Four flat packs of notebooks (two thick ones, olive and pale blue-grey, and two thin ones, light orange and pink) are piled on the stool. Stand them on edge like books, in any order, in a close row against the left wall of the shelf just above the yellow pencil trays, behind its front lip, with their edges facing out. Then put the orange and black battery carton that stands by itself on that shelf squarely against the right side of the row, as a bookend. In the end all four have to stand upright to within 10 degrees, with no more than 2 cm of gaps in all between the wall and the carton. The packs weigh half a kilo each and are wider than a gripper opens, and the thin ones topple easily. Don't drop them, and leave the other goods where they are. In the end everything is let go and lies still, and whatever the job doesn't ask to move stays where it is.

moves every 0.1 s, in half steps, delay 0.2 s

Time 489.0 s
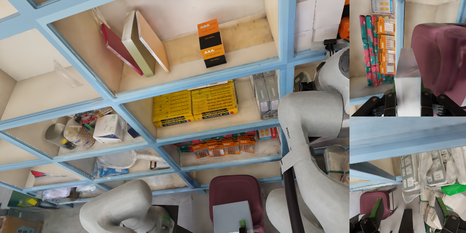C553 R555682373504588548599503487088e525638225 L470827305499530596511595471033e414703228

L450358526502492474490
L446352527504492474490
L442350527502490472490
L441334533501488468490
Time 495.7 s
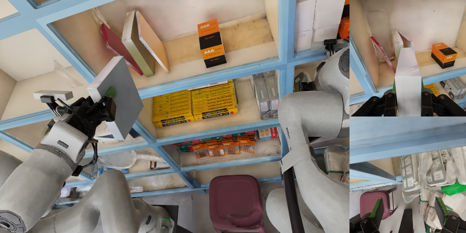C553 R555682373504588548599503487088e525638225 L419606353523525594597502476033e311663272

L586508565506508497490
L578506562504506496490
L576508568504504496490
L573508574504502496490e548426494
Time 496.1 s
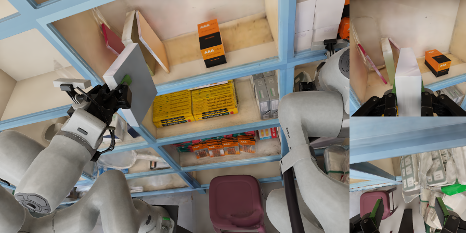C553 R555682373504588548599503487088e525638225 L430607362529519594596501470033e313656274

L566506569504500498490e549430490
L559510579504496498490
L554510586506492497490
L547510582504492498490
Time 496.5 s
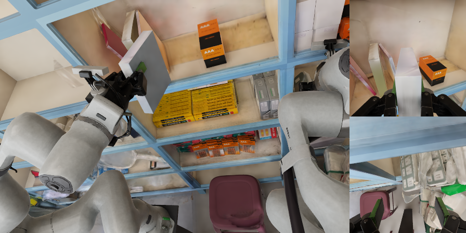C553 R555682373504588548599503487088e525638225 L439608371531516594595500469033e317649274

L544512589502490498490
L540508595502488498490
L534502589504488498490
L534498595504486498490e585420507
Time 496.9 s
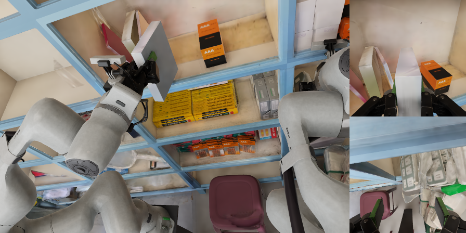C553 R555682373504588548599503487088e525638225 L443611381528513595596500472033e324641273

L535498599504484498490e593418510
L532496594504484498490
L533502598506482497490
L532506596508482497490
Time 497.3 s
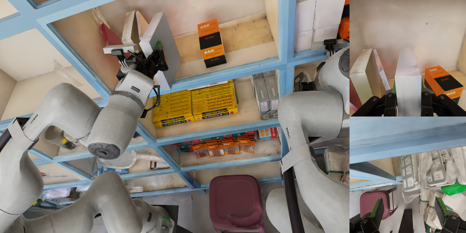C553 R555682373504588548599503487088e525638225 L447613394522510597598500478033e334632273

L529504580506486495490
L528510568508486495490
L523510554508486497490
L518506541508486497490
